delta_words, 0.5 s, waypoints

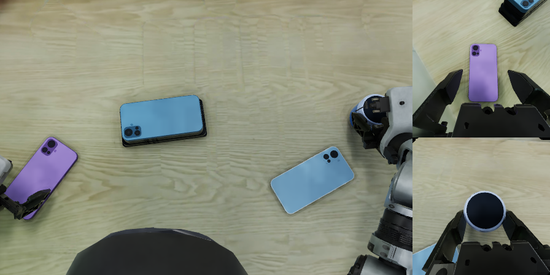R 297 663 219, -8 70 71, 100 2 8, 56. L -304 652 103, 36 78 51, 82 -1 -57, 82. Camera 705, 0 97 26, 100 0 0

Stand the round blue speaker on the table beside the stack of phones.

R left 156 up 19 near 1 tipaway 2 ccw 16 close 12 L right 0 tipaway 0
